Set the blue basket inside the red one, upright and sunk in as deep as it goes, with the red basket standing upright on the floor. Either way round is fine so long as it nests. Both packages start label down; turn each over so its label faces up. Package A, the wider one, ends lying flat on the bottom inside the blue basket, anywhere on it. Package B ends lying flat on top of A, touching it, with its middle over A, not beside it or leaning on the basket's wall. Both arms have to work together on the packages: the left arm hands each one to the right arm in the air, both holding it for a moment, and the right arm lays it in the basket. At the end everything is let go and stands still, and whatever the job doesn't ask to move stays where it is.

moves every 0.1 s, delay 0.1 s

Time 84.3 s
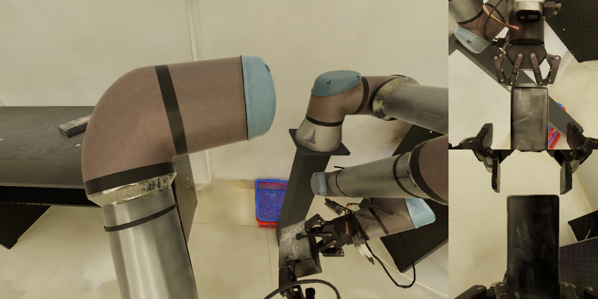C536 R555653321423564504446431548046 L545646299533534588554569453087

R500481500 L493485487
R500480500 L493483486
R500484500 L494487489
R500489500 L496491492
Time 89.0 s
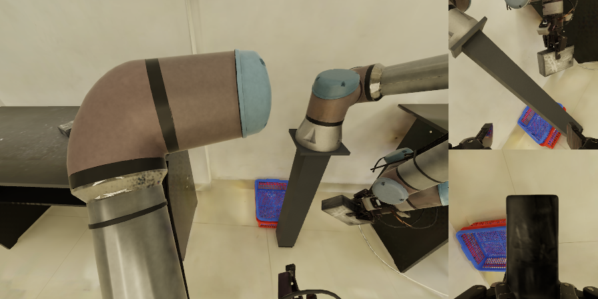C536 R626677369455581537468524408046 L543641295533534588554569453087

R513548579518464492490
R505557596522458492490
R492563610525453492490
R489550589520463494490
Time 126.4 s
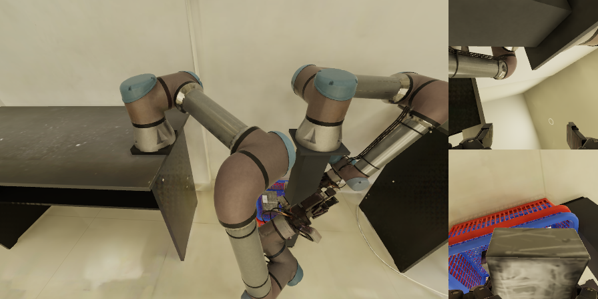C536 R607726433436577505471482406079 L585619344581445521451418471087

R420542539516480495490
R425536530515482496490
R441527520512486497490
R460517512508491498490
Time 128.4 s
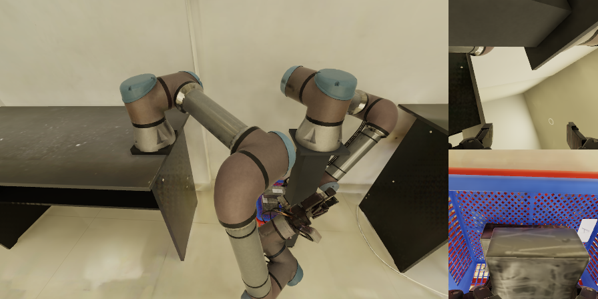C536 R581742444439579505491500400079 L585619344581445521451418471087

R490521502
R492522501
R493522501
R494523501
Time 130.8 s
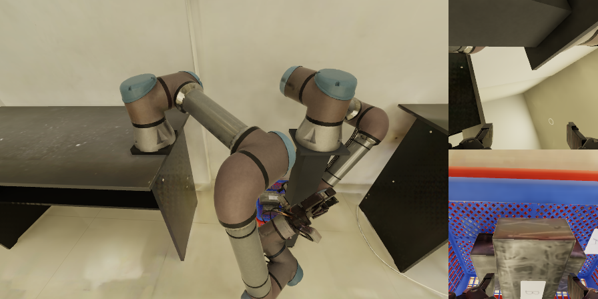C536 R580750444438579505491500400087 L585619344581445521451418471087

R510481500
R510481500
R510481500
R510479500
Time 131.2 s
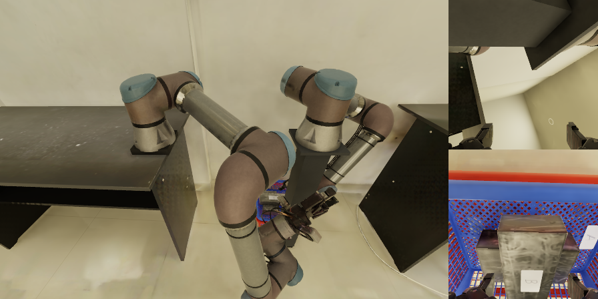C536 R582746444438579505491500400087 L585619344581445521451418471087

R511478500
R511477500
R512477500
R512477500
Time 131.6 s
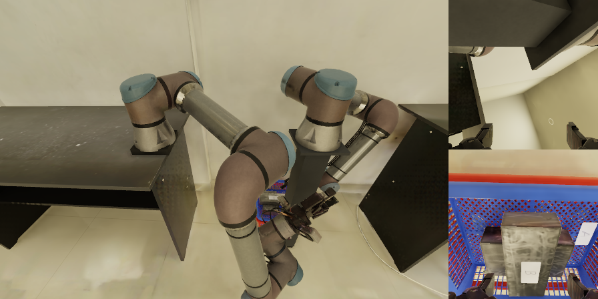C536 R584741444438579505491500400087 L585619344581445521451418471087

R510481501
R507486501
R505491501
R503495500
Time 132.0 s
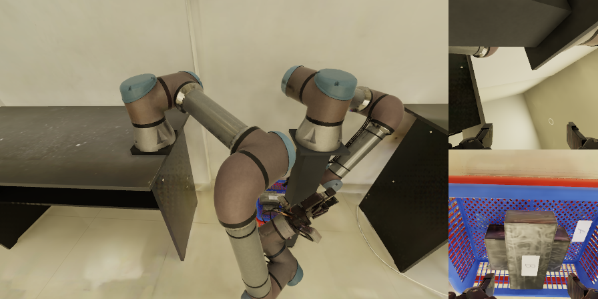C536 R586736444438579505491500400087 L585619344581445521451418471087

R503497500
R502499500
R502499500
hold
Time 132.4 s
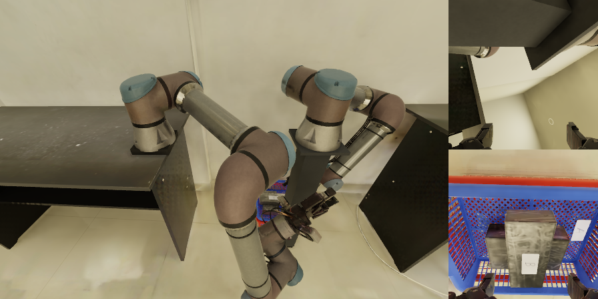C536 R586736444439579505491500400087 L585619344581445521451418471087

hold
hold
hold
hold
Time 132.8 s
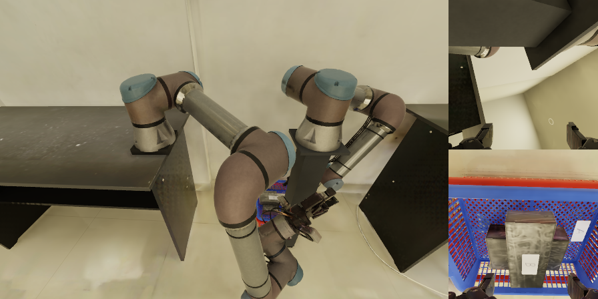C536 R586736444439579505491500400087 L585619344581445521451418471087

hold
hold
hold
hold
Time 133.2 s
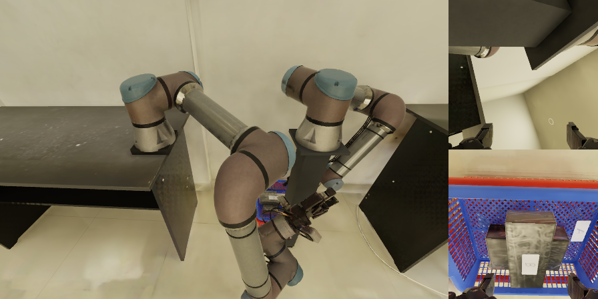C536 R586736444439579505491500400087 L585619344581445521451418471087

hold
hold
hold
hold
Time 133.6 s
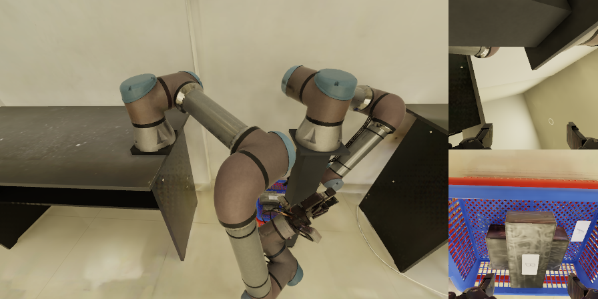C536 R586736444439579505491500400087 L585619344581445521451418471087

done
